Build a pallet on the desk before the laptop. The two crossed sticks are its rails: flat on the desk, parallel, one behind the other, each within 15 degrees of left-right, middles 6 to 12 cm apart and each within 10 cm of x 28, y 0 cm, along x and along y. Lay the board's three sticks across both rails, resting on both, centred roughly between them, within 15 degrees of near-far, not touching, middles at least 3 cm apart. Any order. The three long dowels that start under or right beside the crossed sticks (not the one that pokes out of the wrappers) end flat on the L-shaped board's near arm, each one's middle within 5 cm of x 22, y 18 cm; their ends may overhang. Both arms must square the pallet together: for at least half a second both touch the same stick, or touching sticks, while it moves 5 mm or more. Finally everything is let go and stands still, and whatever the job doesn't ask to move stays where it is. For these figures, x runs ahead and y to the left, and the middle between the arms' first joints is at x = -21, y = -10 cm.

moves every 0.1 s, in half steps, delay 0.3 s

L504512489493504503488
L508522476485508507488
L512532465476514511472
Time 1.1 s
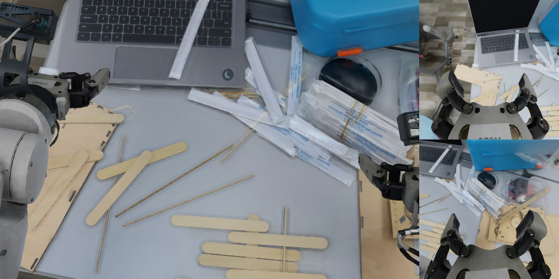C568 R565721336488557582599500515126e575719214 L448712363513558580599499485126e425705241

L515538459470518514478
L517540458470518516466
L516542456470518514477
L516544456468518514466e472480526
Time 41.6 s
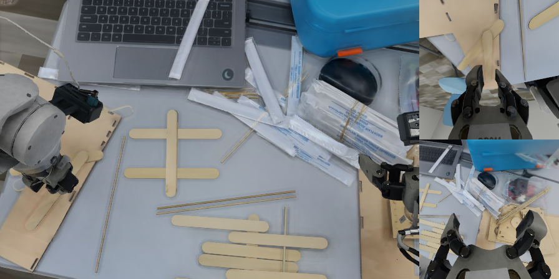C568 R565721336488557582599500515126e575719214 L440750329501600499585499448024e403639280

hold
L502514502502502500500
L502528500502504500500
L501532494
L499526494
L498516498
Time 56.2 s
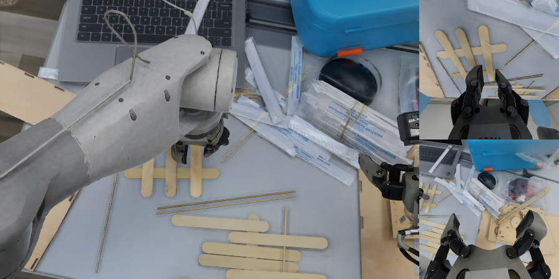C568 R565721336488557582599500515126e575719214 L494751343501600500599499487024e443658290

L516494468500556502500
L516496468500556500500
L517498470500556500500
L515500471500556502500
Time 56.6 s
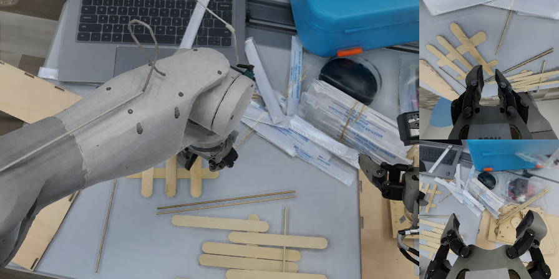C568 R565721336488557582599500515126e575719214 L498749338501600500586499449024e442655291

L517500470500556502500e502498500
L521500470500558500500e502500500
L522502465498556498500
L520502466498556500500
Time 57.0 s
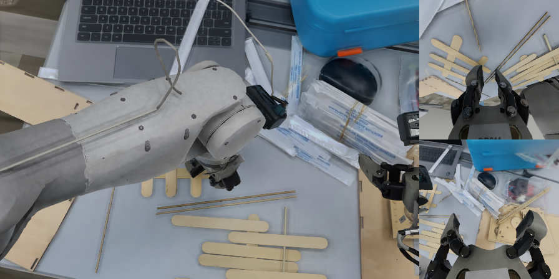C568 R565721336488557582599500515126e575719214 L501749332500600500559500419024e442652292

L516502475500544502500
L515502481500532500500
L506502491500516500500
L504500497
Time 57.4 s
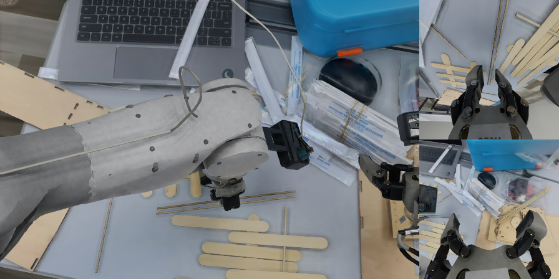C568 R565721336488557582599500515126e575719214 L505750326500600499524499403024e442652292

hold
hold
hold
hold
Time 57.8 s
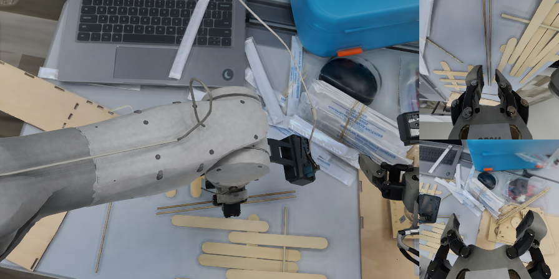C568 R565721336488557582599500515126e575719214 L506750324500600499514499401024e443652292

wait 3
L500518500
L500536502
L497538496
L497528496
L500516498
L500512498
L500506498500502500494
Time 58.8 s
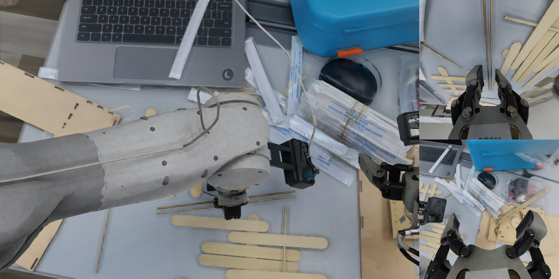C568 R565721336488557582599500515126e575719214 L506755325500600499513499401024e445654292

L500504498500502500494
L498504498500500500488
L497504496500500500489
L497504496500500500491
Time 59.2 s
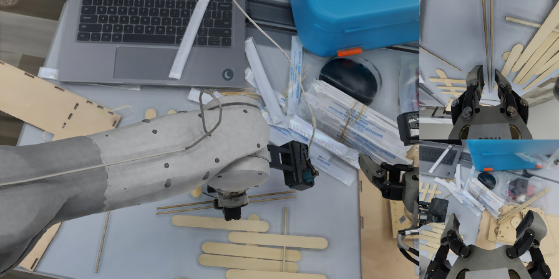C568 R565721336488557582599500515126e575719214 L506757325500600500513500401021e446655291

L498502498498500500494
L498502500500498500495
L498502500500498500495
hold
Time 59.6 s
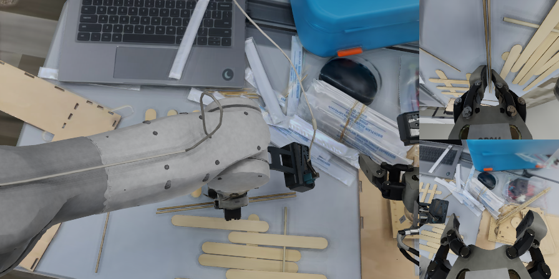C568 R565721336488557582599500515126e575719214 L506757324500600500512500401006e446655291

hold
L500502498500500500504
L500494498
L500486498
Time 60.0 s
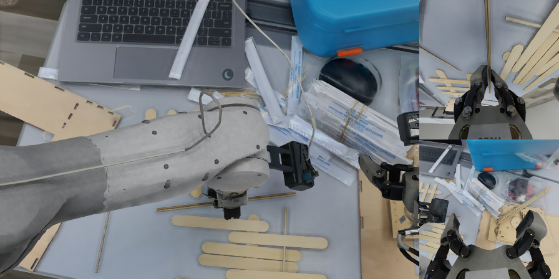C568 R565721336488557582599500515126e575719214 L506757325500600500513500401004e445655291

L500472500
L503458506
L503468507
L505484505
L503494504
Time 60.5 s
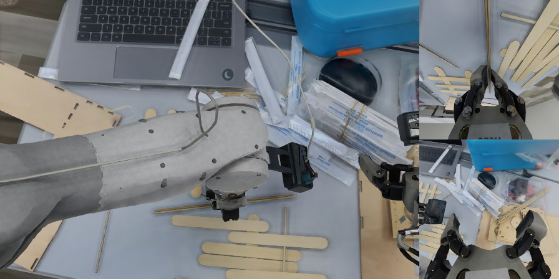C568 R565721336488557582599500515126e575719214 L506754323500600499513499401005e444654292

L503494504
L503494504
L503494504
L502496502
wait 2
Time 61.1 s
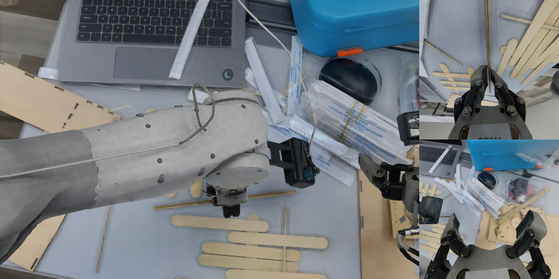C568 R565721336488557582599500515126e575719214 L506752324500600500513500401005e443652292

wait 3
L472494503500488500500
L444490506500478500500
L410490511500466502500
L396492507498458500500
L388494509498454500500
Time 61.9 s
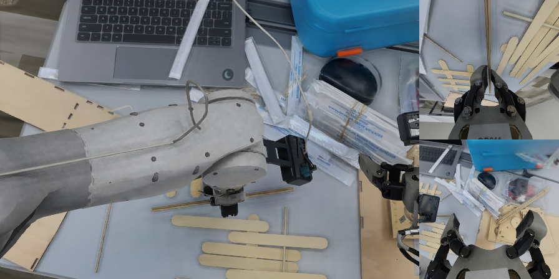C568 R565721336488557582599500515126e575719214 L503751324500600500519500402005e440651292

L386496509500454500500e405506471
L389498506500456500500e410510464
L389504504500456498500
L391504504500454498500
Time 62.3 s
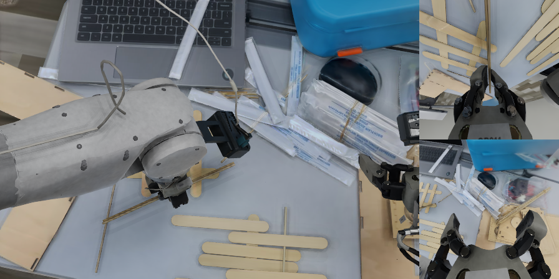C568 R565721336488557582599500515126e575719214 L482749327500600500547500412005e423649289

L387506507500454500500
L387508507500454500500
L387512507500454500500
L410514507500464500500e461518465
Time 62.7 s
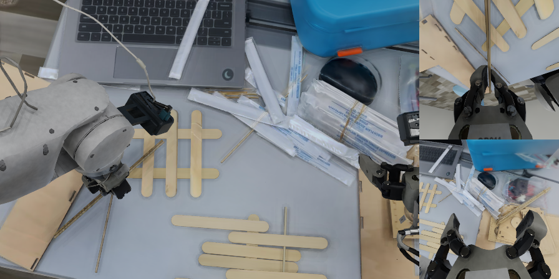C568 R565721336488557582599500515126e575719214 L459749329500600500573500432005e407650281

L434516506500474500500e475520474
L472522501498488498500
L490526500
L502524498
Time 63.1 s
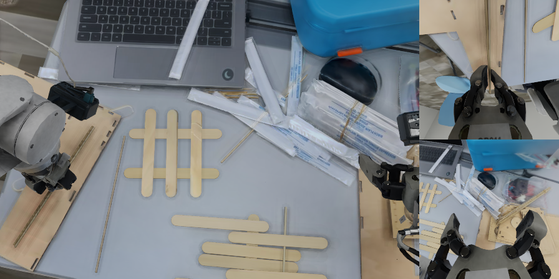C568 R565721336488557582599500515126e575719214 L439751331500600500589500454005e398650275

L502520498
L500512498500500500514
L500506498500500500509
L500504498500500500506
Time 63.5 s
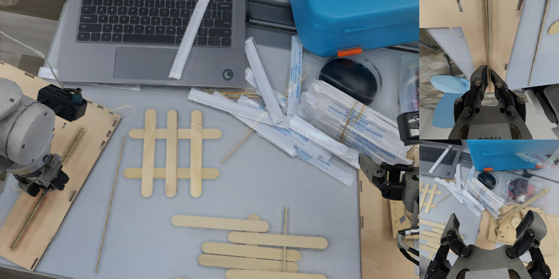C568 R565721336488557582599500515126e575719214 L437754331501600499591499458005e398653274

L500504498
L500504498
hold
hold
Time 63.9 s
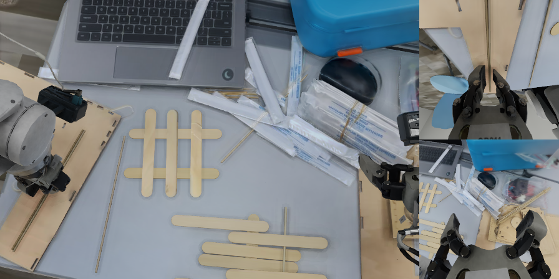C568 R565721336488557582599500515126e575719214 L437755331501600499591499458014e398653274

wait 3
L500488500
L500474500
L528464495500490500500
L555462490502480500500
L592476479502474500500
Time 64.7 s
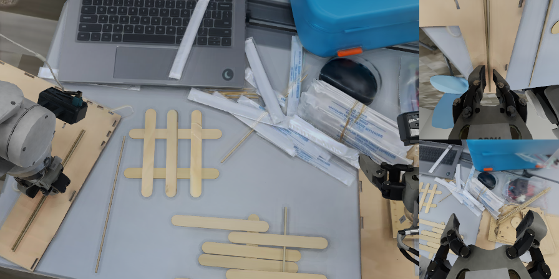C568 R565721336488557582599500515126e575719214 L437755330501600499591499458014e398653274

L611488473500466498500
L601500475499474496500
L574506482500480498500
L537506489500490500500e515524503
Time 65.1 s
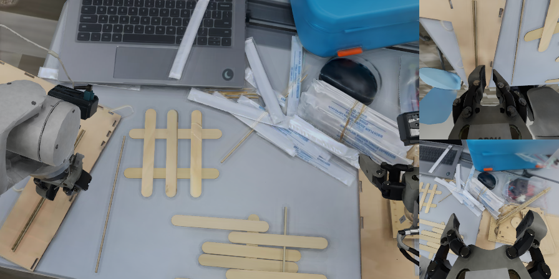C568 R565721336488557582599500515126e575719214 L448749328499600500597501475014e399652275

L517502495e504516499
L504500497
hold
hold
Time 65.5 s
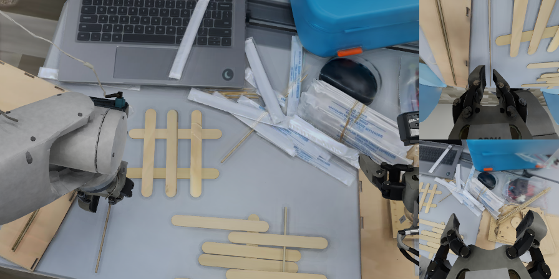C568 R565721336488557582599500515126e575719214 L460750325500600500599500486014e404657278

hold
hold
L502516500
L504534499
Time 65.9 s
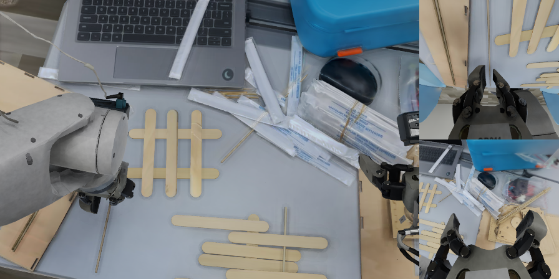C568 R565721336488557582599500515126e575719214 L460750324500600500599500486014e404657278

L504536497
L502528498
L500516500
L500512500
L500508500500502500495
